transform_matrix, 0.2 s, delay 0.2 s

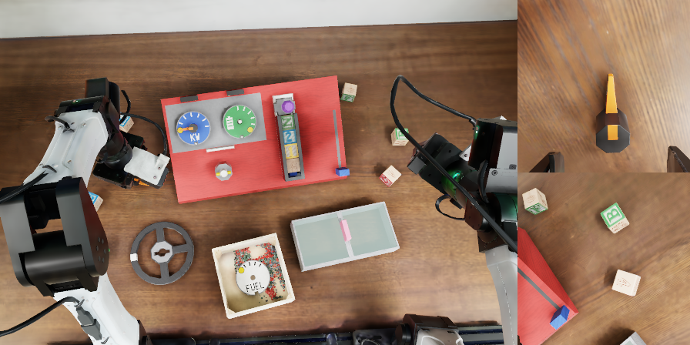R 289 -286 230, 60 -7 -80, -50 -82 -30, 88. L 365 287 44, -2 -1 -100, -95 32 2, 49. Camera 34 36 895, 36 -2 -93, -4 -100 1
right matrix: 0.631 -0.497 0.596 0.289 -0.575 -0.815 -0.072 -0.286 0.521 -0.297 -0.800 0.230; gripper: 0.088
left matrix: -0.318 -0.948 -0.019 0.365 -0.948 0.318 -0.008 0.287 0.013 0.016 -1.000 0.044; gripper: 0.049

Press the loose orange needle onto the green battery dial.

left matrix: -0.320 -0.947 -0.018 0.363 -0.947 0.320 0.000 0.288 0.006 0.017 -1.000 0.026; gripper: 0.048
